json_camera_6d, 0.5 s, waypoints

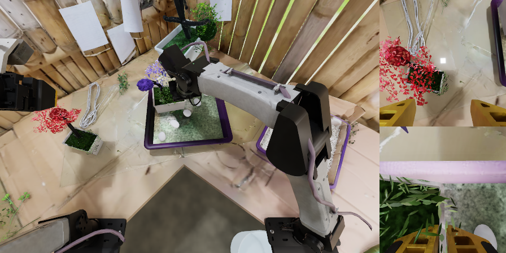R -25 -133 604, -11 -8 99, 98 -18 9, 5. L -334 -61 345, 2 2 100, 100 3 -3, 47. Camera 560, 0 -49 -87
{"right": {"position": [-0.025, -0.133, 0.604], "rotation": [-0.172, -0.980, -0.098, 0.979, -0.181, 0.091], "gripper": 0.005}, "left": {"position": [-0.334, -0.061, 0.345], "rotation": [0.034, -0.999, 0.023, 0.999, 0.033, -0.026], "gripper": 0.047}}

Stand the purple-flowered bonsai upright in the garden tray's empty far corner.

{"right": {"position": [-0.022, -0.131, 0.609], "rotation": [-0.172, -0.981, -0.094, 0.980, -0.180, 0.086], "gripper": 0.032}, "left": {"position": [-0.345, 0.031, 0.433], "rotation": [0.147, -0.989, 0.025, 0.985, 0.145, -0.093], "gripper": 0.040}}
